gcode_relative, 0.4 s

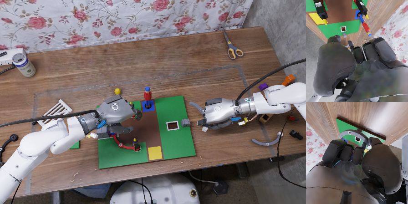R 425 -235 124, 16 7 -98, -45 -88 -14, 10, tips -63 -155 222, -60 -173 224, -24 -140 128, -9 -151 127, 10 -155 115. L 452 48 211, 9 -25 -96, 72 -66 24, 30, tips -68 153 208, -66 192 208, -31 151 116, -11 156 108, 6 158 101. Camera 112 38 1037, 45 -8 -89, -17 -98 0

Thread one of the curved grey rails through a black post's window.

T1 G91 G1 X2.9 Y102.3 Z25.3 A0.8 B0.1 C0.3 S0.0
T2 G91 G1 X6.6 Y-3.2 Z15.6 A-2.8 B15.6 C9.9 S32.0
